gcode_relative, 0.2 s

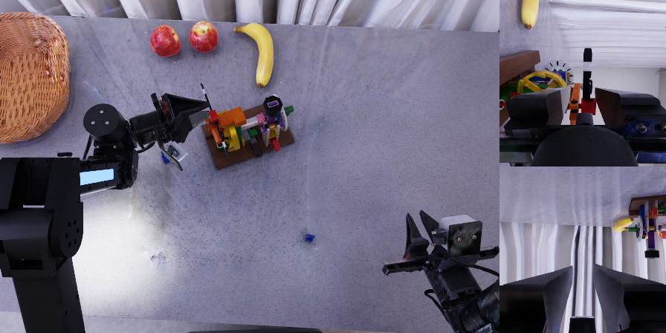R 259 -287 190, 91 9 -41, -10 99 0, 21. L 500 77 151, 33 -95 -1, 2 0 100, 35. Camera 156 -5 766, 34 -1 -94, -3 -100 0

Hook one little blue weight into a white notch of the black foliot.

T1 G91 G1 X0.0 Y0.0 Z0.0 A0.0 B0.0 C0.0 S19.8
T2 G91 G1 X-17.1 Y18.5 Z0.6 A-0.8 B5.7 C-0.8 S35.9
